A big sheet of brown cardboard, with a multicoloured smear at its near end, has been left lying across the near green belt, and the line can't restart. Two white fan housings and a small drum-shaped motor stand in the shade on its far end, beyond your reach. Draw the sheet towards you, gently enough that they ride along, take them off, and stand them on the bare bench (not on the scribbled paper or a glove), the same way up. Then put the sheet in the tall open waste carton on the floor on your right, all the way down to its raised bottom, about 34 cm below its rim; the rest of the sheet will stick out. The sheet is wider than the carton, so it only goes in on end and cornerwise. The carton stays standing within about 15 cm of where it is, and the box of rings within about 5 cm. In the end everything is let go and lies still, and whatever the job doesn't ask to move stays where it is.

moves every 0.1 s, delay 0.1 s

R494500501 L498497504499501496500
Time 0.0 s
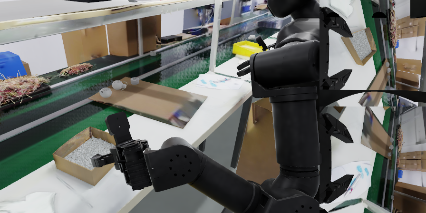C530 R609627563423560522531504595108e691604472 L465626394460556573587498549108e569611335

R487499502498501500500 L495495508499503492500
R477498503497501500500 L492489516498505488500
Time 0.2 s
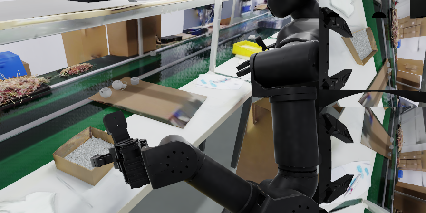C530 R608627563423560522531505595108e691604473 L465625394464559572588495548108e565610334

R470496504497500501500 L490489519497506485500
R461497505496500501500 L488485529497507483500
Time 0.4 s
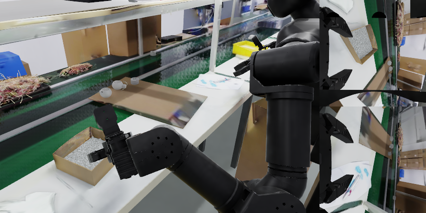C530 R603627564424561521533508594108e688605477 L463623398472563572588487545108e555606332

R456498507495501500500 L488486535497506479500
R451497506495501501500 L489486546496506479500
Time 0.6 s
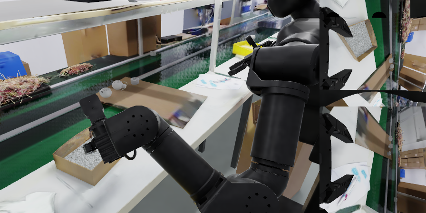C530 R596628565424562520534511593108e683606483 L461620404485568572588475541108e541600332

R450498507494501501500 L489488553495505480500
R449499506494501501487 L492491559496503483486
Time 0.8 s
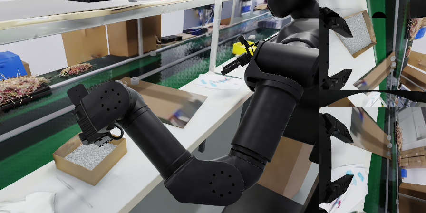C530 R586628567424563518535515592108e676608489 L459618414499571570584463539108e527593337

R449498508495501501487 L494494561497501486486
R449500507494501501478 L498498563498500489478
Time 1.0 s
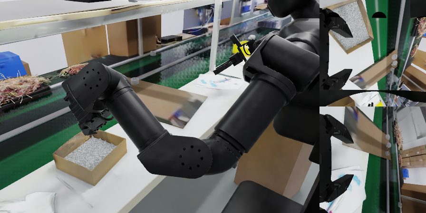C530 R576628568425564517536519591103e668608495 L458617426508573568580454539103e516586346

R449502507494502501484 L495500561497496490484e468463536
R449503506494502501480 L498504564497494493480e478478542
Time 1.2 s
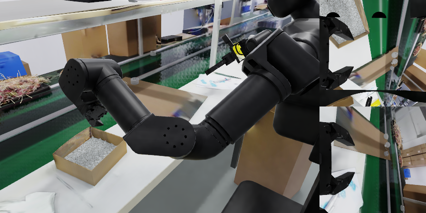C530 R567629570425564515538523590090e659608499 L458617438513573567576449540090e510580352

R450504505494501501487 L499507564498493495486e487494547
R450505506494501501481 L504510563501492497481
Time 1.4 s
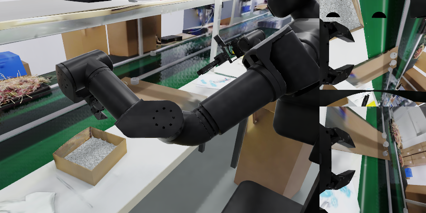C530 R557631571425565513539527588080e650607502 L458618451513574566572447545079e506577361

R451505507493502501486 L504513560502490499487
R451506506493502501482 L507516558503488500483
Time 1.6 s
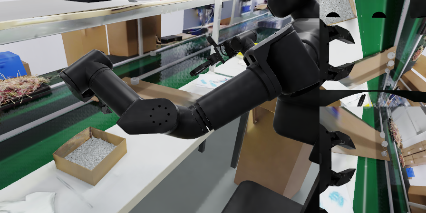C530 R547633573425565511541532586070e641606505 L458621464509574567569447550069e506580371

R451506506494501501488e463483512 L508518558504486501488
R451508506494501501492e465480512 L509521555506483503492e532541518
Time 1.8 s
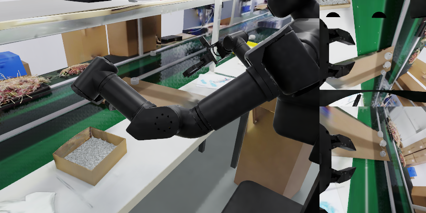C530 R538635574425565509542536584060e633603507 L459625476501573568564447556060e511587380

R453509507494502501500 L509523553507481505500e538542509
R454509504494502501500 L510532543505482507500
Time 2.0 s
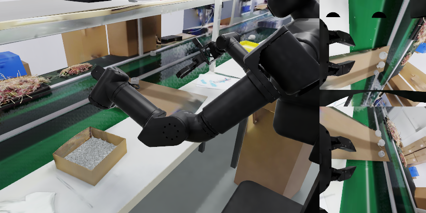C530 R528637576425565508543539581055e626598509 L459628488488569571558446561055e518596384

R457509504494501500500 L513528542507482507500
R466507504496501500500 L510523530506484507500
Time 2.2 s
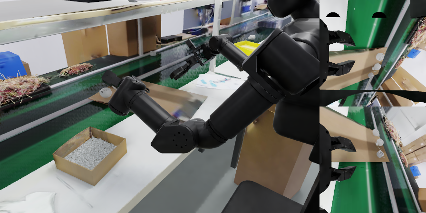C530 R520640577425565506544543579055e618594510 L460634497474565572552447567055e527604387

R473504504497501500500 L512520524505488505500
R481504502e489479510 L506514515504491504500e516509501
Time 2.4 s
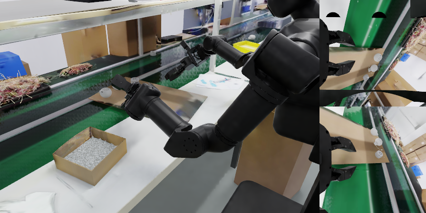C530 R513642578425566505544545577055e613588512 L461638503462560570547446570055e535609389

R485502501498500500500e493482510 L506511513503493503500e508505498
R495502503 L503509505500496502500
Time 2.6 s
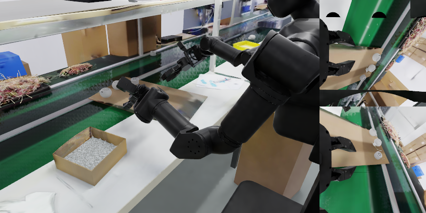C530 R509642578424565504544547576055e611585514 L462640506456556570543445572055e538611389

R498499502 L505506503
R500498502
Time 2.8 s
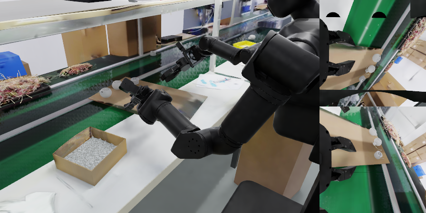C530 R508643578425566503545547576055e610583515 L463641507454556569543446572055e539611389

hold
hold
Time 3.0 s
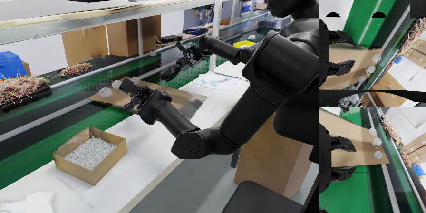C530 R508643579425566503545547576055e610582515 L462642507454556569542446572055e539611389

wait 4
R500507500 L500507500
R501514501 L500514500500499500500
R502520499 L502519500
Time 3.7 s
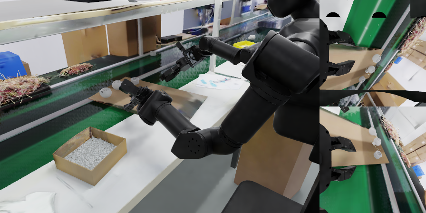C530 R508644579424565504544547576055e610582515 L462643507453556569542446573055e539612389

R501521499 L504521501e495499495
R500516497 L503516502e492497495
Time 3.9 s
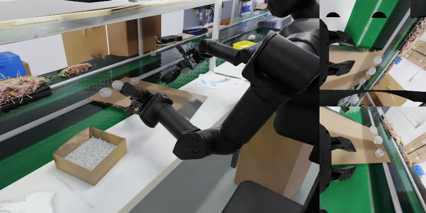C530 R509648579425566504545547576055e610582515 L462647507453556569542445573055e539612389

R499511495 L502511502
R496505492 L504503508
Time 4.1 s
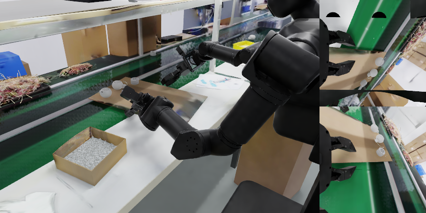C530 R509650579425566504545547576055e609582515 L463650507453556568542446573055e538611388

R495505489 L505501509
R494502488e504505499 L507500511
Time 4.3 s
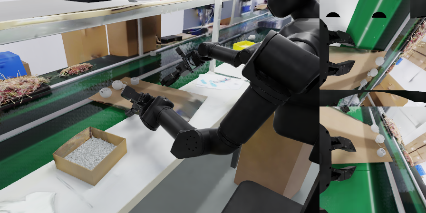C530 R508651578425566504545546576055e609583514 L463650508453556568542446573055e538611389

R494501488e505506499 L506500510e493496502
R499499491 L508495508e491496497
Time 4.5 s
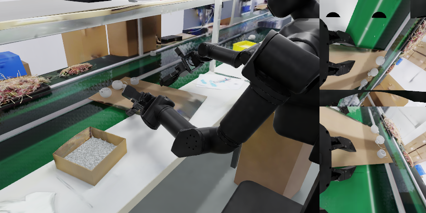C530 R507651576425566505546546576055e610584514 L463651510452556568541446574055e538611390

R499494490 L510491505
R502492488498498501500 L513489503
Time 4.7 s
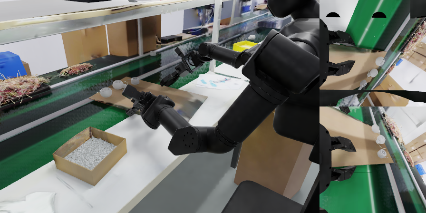C530 R507650576426567505546545576055e611585514 L463650510452557567541447574055e536610389

R506494487498498500500 L517491500
R512498481497498499500 L523495495501503499500
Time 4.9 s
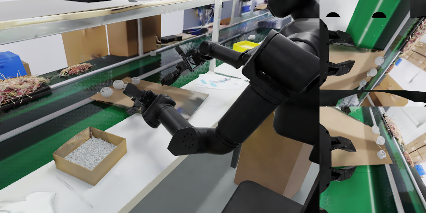C530 R509649575426567505546545577055e613587513 L465648509452557567541447574055e537610388

R516500477497498499500 L526497491501503499500e503506478
R523501472497499499500 L531498487502503499500e506507472
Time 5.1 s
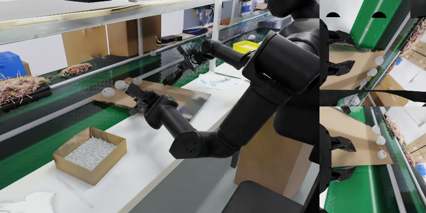C530 R512648572427568504546545576055e616590512 L468648506452557567541447574055e538612384

R528502469497499498500e528525489 L536498484501504499500
R529503467496499498500e528523489 L537499482501504499500
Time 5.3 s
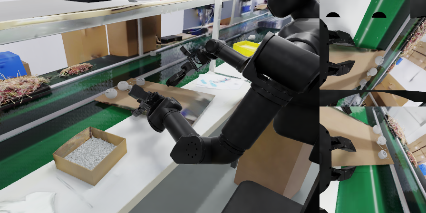C530 R518648567428570503547545576055e620595510 L473648502453557568542447574055e539613378

R530503466496498497500 L536497482502504499500
R529503465496498497500 L535497480502503499500
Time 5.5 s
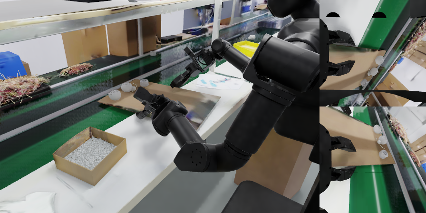C530 R524648562430572501548545575055e626600508 L479648498454557569543447573055e541614371

R527501465497499498500 L533497479501503499500
R528501465497500499500 L533498479501504499500
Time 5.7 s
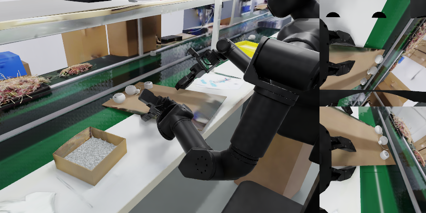C530 R531648556432574500549545575055e629603504 L485648493455557569544447572055e544615365

R528501465496500499500e528515485 L533497479501504499500
R528501465e536514488 L533498479501504499500e519500472
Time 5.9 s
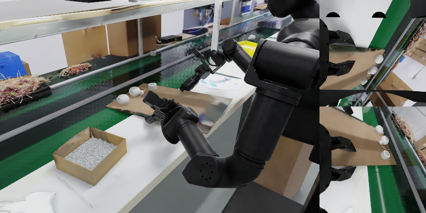C530 R537648550433575500550545574055e633607500 L490648488456557570546447572055e546615359

R532502464498501500500 L534498480501504499500e521499472
R532504463 L534498478501504499500
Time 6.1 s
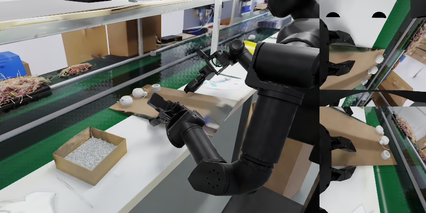C530 R543648544434575500551545573055e639609497 L496648483458557571547447571056e550615353

R531503463498501501500 L533498477501504499500
R531502463498502501500 L532498478501504499500
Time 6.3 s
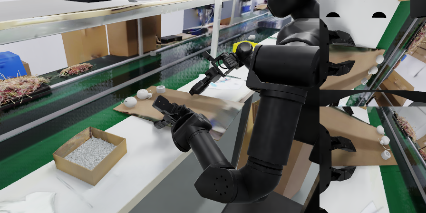C530 R550648538434575501552545572055e646612492 L502648477459557571548447570056e553614347

R531503464498502501500 L532499477501504499500
R531503464499502501500 L531498477501504499500
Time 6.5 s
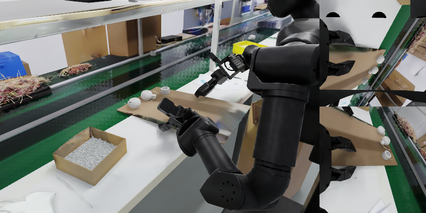C530 R556648532434575502553546571055e652615485 L507648472461557572550447569055e555611340

R531502464499502500500e541501468 L531499476501504499500
R524502471e541497479 L524499481501503499500e516489478
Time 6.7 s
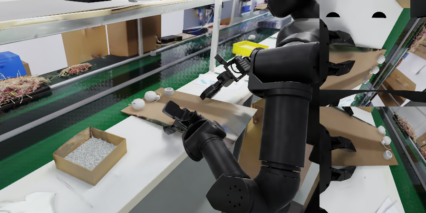C530 R562648525433574503555546570055e658616479 L512648467462556573551447567055e557609334

R520505477499501499500 L519500486e514492485
R514504488 L509500489500502499500
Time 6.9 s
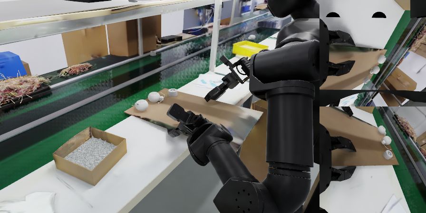C530 R567648521434575504556546569055e665615475 L517648463464557574552446567055e560606330

R511503497e528491505 L502500490
R510502506e530488516 L496499490
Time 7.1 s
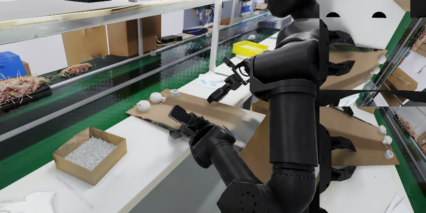C530 R569649519433574504556547569055e669614473 L518648461465557574552446566055e561605327

R513504508 L493499489
R507503504 L495497494
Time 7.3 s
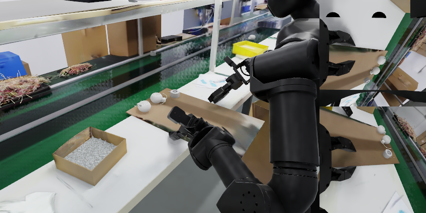C530 R571649520433574504556547569055e674612476 L517648459465557575553446566055e560603326

R503501503e507496504 L498499498
Re506497503
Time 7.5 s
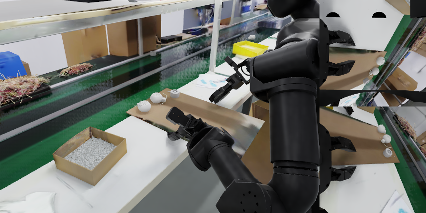C530 R572649521433574504556547569055e676612477 L516648458465557575553446566055e559602325

R503503500
R502502499
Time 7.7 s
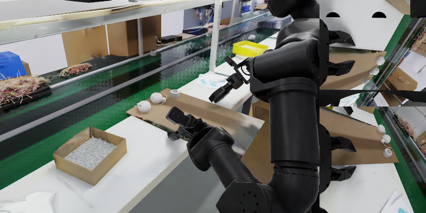C530 R572649521433574504556547569055e677611478 L516648458465557575553446566055e559602325

R501502500
hold
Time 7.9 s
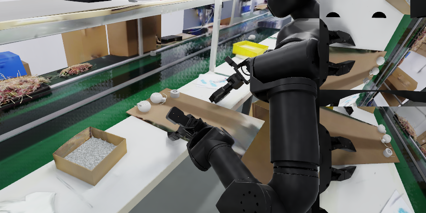C530 R572649521434575504556547569055e677611478 L516648458465557575553446566055e559602325

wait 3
R499493502 L498492502
R497486505 L495483504
R491474512e503490532 L487471511499500502500
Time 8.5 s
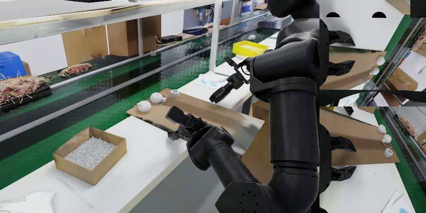C530 R572648521434575503556547568055e677611480 L516646458466557575552446566055e558602325

R487467516502499500500e503484544 L482464517498501502500
R473477520508495495506 L473473533491504504510
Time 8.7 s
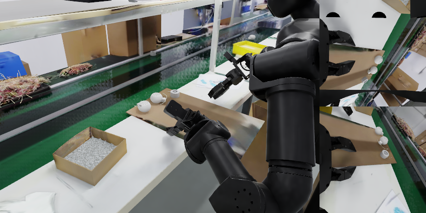C530 R570642523434575503556547568055e676609486 L514641460466559573552447567055e554603328

R456487522512492492506 L467487545483506506510
R446491520513490491510 L464491552482507507516e448515583
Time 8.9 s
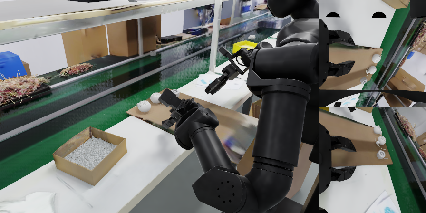C530 R564639528438578506556539573057e672606496 L509639467467566568556455570059e546606337

R445494521514490491508e443479550 L464494553482507507512e454504588
R445495521514491491511e442475542 L465496552481506507517
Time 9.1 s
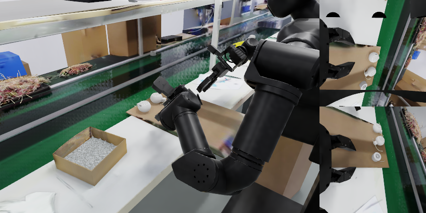C530 R554639532443582509553529580062e661603506 L502638477468573560561468573068e536608354

R447495522514491491508 L465496552481506507512
R455495518512492492509 L470497545483506505514
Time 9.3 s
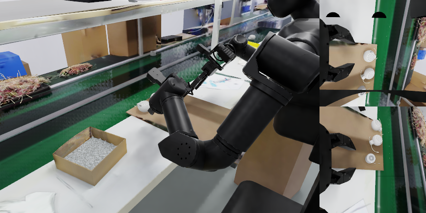C530 R544639536448585514550516585068e649598514 L495638487467580550565482573077e528606372

R460493513510493494506 L474498537485505504509
R472495509507495496505e472479513 L481499526490503503508
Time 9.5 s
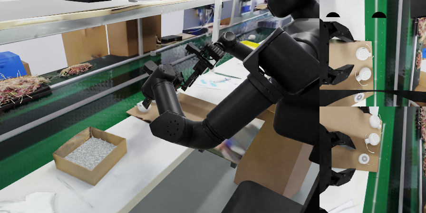C530 R535639540453586518546506589073e639594518 L490638495466584542569492572084e522600387

R481495506504497498500e484481512 L487499517493502503505
R493497506503499498500 L493500507496501502500
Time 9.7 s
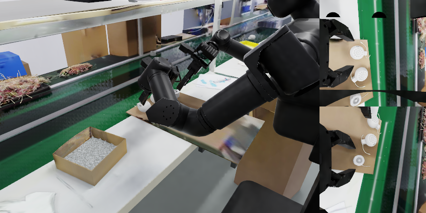C530 R530638541454587520543502590076e633591520 L487638500465586537571498571089e520595395

R497498503 L498499503
R498499500
